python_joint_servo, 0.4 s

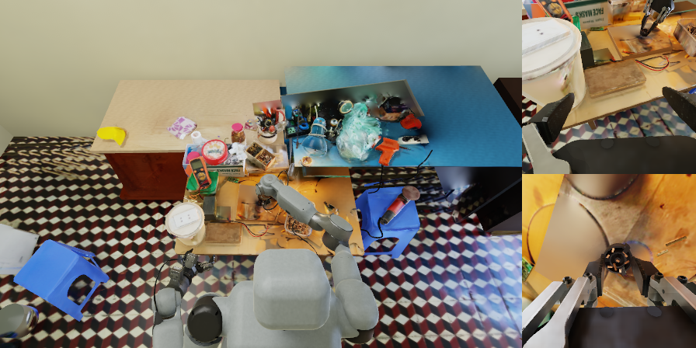R joints -1 86 -40 54 149 18 71, 612 73 52, 17 17 -97, -86 -45 -23, 35. L joints 119 -73 -70 -134 -25 27 35, 295 324 179, 77 -24 -58, -27 -96 4, 100. Camera -94 49 1421, 54 2 -84, 1 -100 -1
right.servo_j([-0.018, 1.501, -0.690, 0.942, 2.601, 0.314, 1.234])
right.gripper.move(0.035)
left.servo_j([2.072, -1.279, -1.216, -2.337, -0.439, 0.477, 0.613])
left.gripper.move(0.100)

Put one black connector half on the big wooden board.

right.servo_j([-0.037, 1.508, -0.674, 0.927, 2.588, 0.304, 1.224])
right.gripper.move(0.048)
